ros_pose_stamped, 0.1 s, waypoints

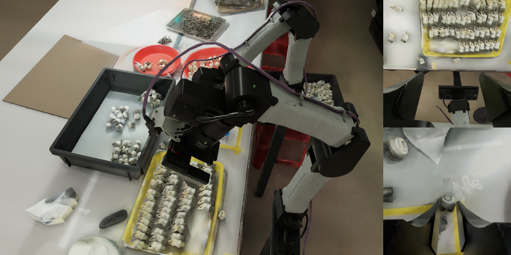R 311 -129 25, 45 -6 -89, -10 -99 1, 24. L 271 295 321, 47 1 -88, 1 -100 -1, 87. Camera 191 660 908, 14 -62 -77, -98 -21 -1
right_pose: {position: {x: 0.3112, y: -0.1295, z: 0.0254}, orientation: {x: 0.971, y: -0.049, z: 0.234, w: 0.018}}
right_gripper: {position: 0.0237}
left_pose: {position: {x: 0.2711, y: 0.2946, z: 0.3207}, orientation: {x: -0.970, y: -0.004, z: -0.242, w: 0.006}}
left_gripper: {position: 0.0870}

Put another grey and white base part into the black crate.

right_pose: {position: {x: 0.3368, y: -0.1168, z: 0.0930}, orientation: {x: 0.972, y: -0.049, z: 0.231, w: 0.019}}
right_gripper: {position: 0.0118}
left_pose: {position: {x: 0.2710, y: 0.2945, z: 0.3209}, orientation: {x: -0.970, y: -0.004, z: -0.242, w: 0.006}}
